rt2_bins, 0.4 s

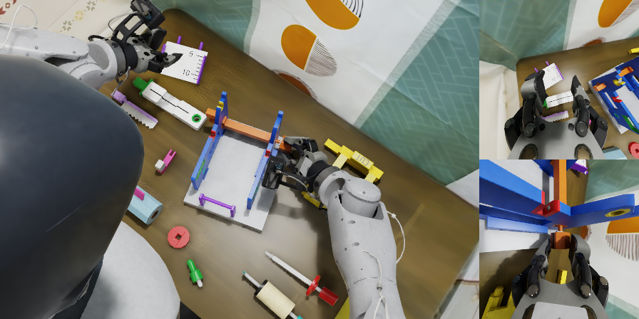R 515 -76 63, 34 80 -50, 69 15 71, 36. L 512 249 203, 79 -21 -57, -26 -97 0, 47. Camera 113 -203 1105, 28 19 -94, 55 -83 0

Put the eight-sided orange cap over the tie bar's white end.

0 129 128 129 128 128 128 255 128 128 128 128 128 128 154
